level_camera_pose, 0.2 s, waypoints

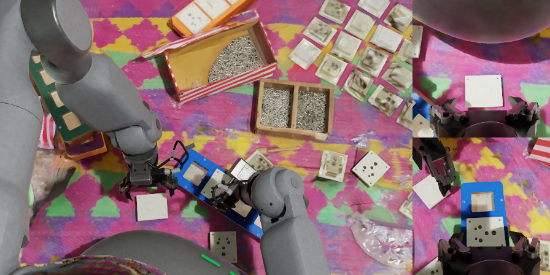R 36 1226 270, -34 91 24, 58 0 81, 83. L -134 1251 244, 3 96 -28, -100 0 -8, 92. Camera 1304, 0 95 31, 100 0 0
R509806317466591524558500581083 L466813311503596472400500492092

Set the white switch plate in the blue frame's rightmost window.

R514803318466588532568500573083 L466816309503596473400500491092
